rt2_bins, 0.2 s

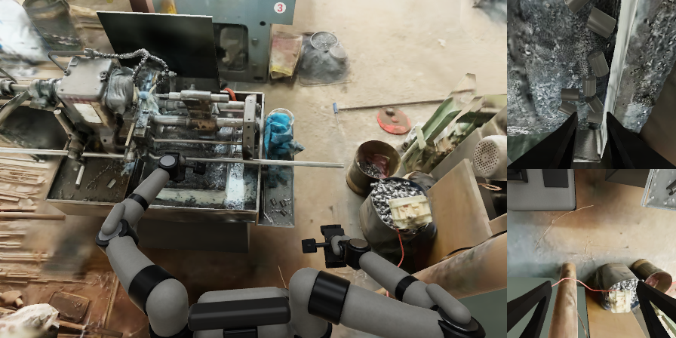R 216 -292 144, 13 7 -99, 99 0 13, 89. L 536 242 111, -1 12 -99, -100 7 1, 30. Camera -38 -24 1223, 47 -3 -88, -6 -100 0

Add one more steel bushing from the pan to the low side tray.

0 128 128 128 128 128 128 4 128 127 124 128 128 127 166
